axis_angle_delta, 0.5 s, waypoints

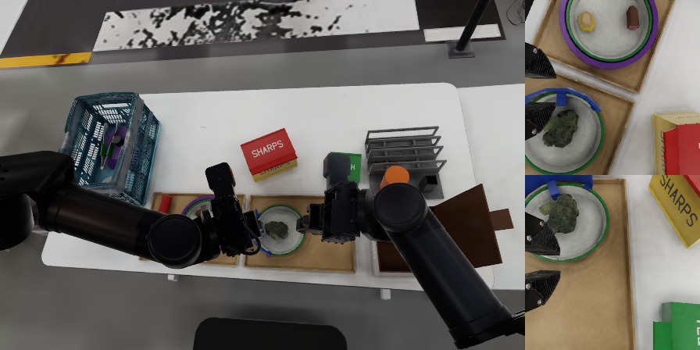R 353 -187 61, 11 28 -95, -6 -96 -29, 17. L 332 -42 98, 19 5 -98, 32 -95 1, 28. Camera 143 -205 858, 41 16 -90, 4 -99 -16

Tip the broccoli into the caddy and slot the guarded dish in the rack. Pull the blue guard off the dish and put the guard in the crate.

right position: 0.2 1.3 -3.8; rotation: 0.80 0.59 0.10 0.2; gripper: 1.5
left position: 0.4 0.2 -3.4; rotation: 0.83 0.44 0.34 0.3; gripper: 2.6
